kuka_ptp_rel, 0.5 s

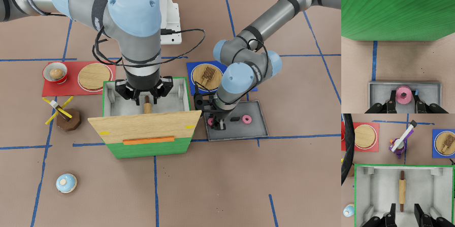R joints 44 -26 82 -109 118 -126, 558 -22 274, 0 0 -100, -4 100 0, 41. L joints -40 -125 -79 -105 -116 27, 526 226 16, 0 0 -100, -100 -3 0, 36. Camera 844 2 810, -41 7 -91, 6 100 4

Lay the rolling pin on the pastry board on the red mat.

R: PTP_REL {A1 -3.12, A2 -2.74, A3 -5.79, A4 9.67, A5 -2.36, A6 3.07}
R: GRIP(41.9)
L: GRIP(0.0)
